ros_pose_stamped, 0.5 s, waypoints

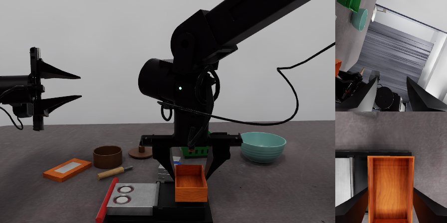R 263 -71 70, 26 -4 -96, -10 -100 1, 54. L 396 155 215, 18 -98 1, 34 7 94, 38. Camera -224 4 307, 97 -7 -23, -7 -100 0
right_pose: {position: {x: 0.2625, y: -0.0705, z: 0.0697}, orientation: {x: 0.990, y: -0.047, z: 0.132, w: 0.012}}
right_gripper: {position: 0.0537}
left_pose: {position: {x: 0.3957, y: 0.1548, z: 0.2146}, orientation: {x: 0.679, y: 0.188, z: -0.061, w: 0.707}}
left_gripper: {position: 0.0380}

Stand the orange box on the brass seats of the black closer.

right_pose: {position: {x: 0.2635, y: -0.0695, z: 0.0586}, orientation: {x: 0.990, y: -0.048, z: 0.132, w: 0.014}}
right_gripper: {position: 0.0446}
left_pose: {position: {x: 0.3915, y: 0.1519, z: 0.1763}, orientation: {x: 0.757, y: 0.054, z: 0.056, w: 0.649}}
